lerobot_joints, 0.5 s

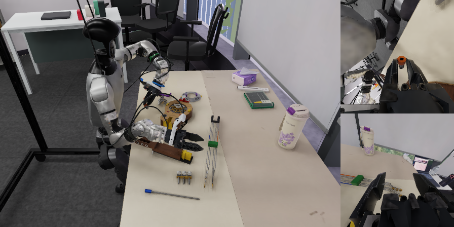R joints -24 -26 -31 -18 -8 46 26, 375 -323 167, 97 -17 -16, -13 -96 25, 61. L joints -85 65 -92 -13 94 -60 44, 148 98 56, -51 -43 -74, 63 39 -66, 18. Camera 257 -963 768, 1 81 -59, 100 -2 0
{"right_j1.pos": -23.8, "right_j2.pos": -25.8, "right_j3.pos": -30.6, "right_j4.pos": -18.1, "right_j5.pos": -7.9, "right_j6.pos": 46.1, "right_j7.pos": 25.7, "right_grip.pos": 76, "left_j1.pos": -84.9, "left_j2.pos": 65.2, "left_j3.pos": -91.9, "left_j4.pos": -13.0, "left_j5.pos": 93.6, "left_j6.pos": -60.3, "left_j7.pos": 44.2, "left_grip.pos": 22}

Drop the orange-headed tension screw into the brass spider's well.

{"right_j1.pos": -23.8, "right_j2.pos": -25.8, "right_j3.pos": -30.6, "right_j4.pos": -18.1, "right_j5.pos": -7.9, "right_j6.pos": 46.1, "right_j7.pos": 25.7, "right_grip.pos": 76, "left_j1.pos": -80.8, "left_j2.pos": 65.7, "left_j3.pos": -91.5, "left_j4.pos": -0.8, "left_j5.pos": 87.2, "left_j6.pos": -57.8, "left_j7.pos": 60.4, "left_grip.pos": 4}
